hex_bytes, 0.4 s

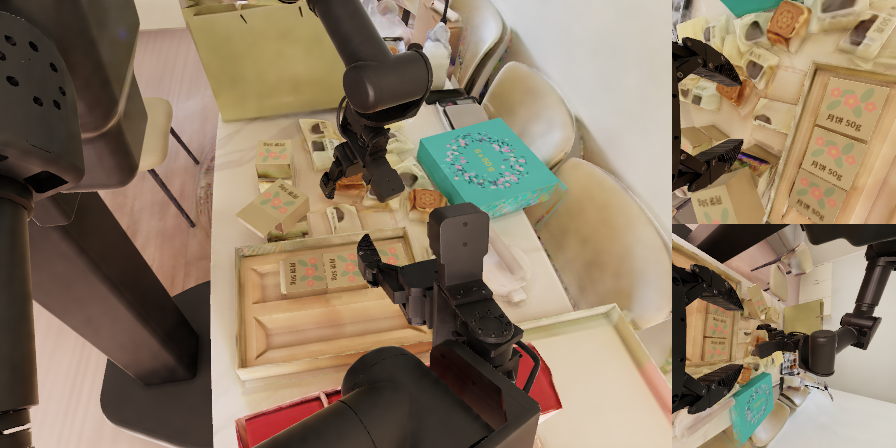R 88 486 340, -20 43 88, 98 0 22, 86. L 27 712 631, -12 97 22, -89 0 -46, 85. Camera 838, 0 80 60, 100 0 0

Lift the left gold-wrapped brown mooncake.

8008008008008008002F06AB71B8EC87E7D69EE343
